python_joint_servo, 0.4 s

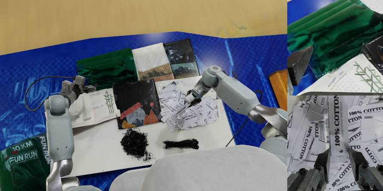R joints -27 46 -27 71 -19 16 -74, 405 -248 115, -17 26 -95, 84 54 -1, 29. L joints 54 -62 -34 -78 0 30 44, 599 314 225, 67 -36 -64, -48 -88 -1, 91. Camera 103 66 1190, 35 -5 -94, -14 -99 0
right.servo_j([-0.464, 0.806, -0.477, 1.244, -0.325, 0.272, -1.293])
right.gripper.move(0.029)
left.servo_j([0.947, -1.077, -0.589, -1.367, -0.007, 0.522, 0.762])
left.gripper.move(0.091)

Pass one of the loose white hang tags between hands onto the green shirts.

right.servo_j([-0.413, 0.912, -0.533, 1.348, -0.255, -0.017, -1.288])
right.gripper.move(0.023)
left.servo_j([1.047, -0.890, -0.491, -1.519, 0.014, 0.455, 1.000])
left.gripper.move(0.073)
